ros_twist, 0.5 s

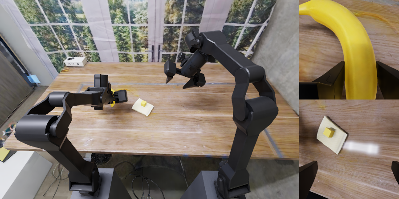R 377 -84 197, 15 41 -90, 5 -91 -41, 86. L 410 241 62, 69 -1 -72, 12 -99 13, 29. Camera -123 15 626, 68 3 -73, 3 -100 -2

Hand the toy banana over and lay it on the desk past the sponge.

right_twist: {linear: {x: 0.000, y: 0.001, z: 0.001}, angular: {x: 0.00, y: 0.00, z: 0.00}}
right_gripper: {position: 0.086}
left_twist: {linear: {x: -0.009, y: -0.138, z: 0.036}, angular: {x: 0.28, y: -0.10, z: -0.61}}
left_gripper: {position: 0.000}
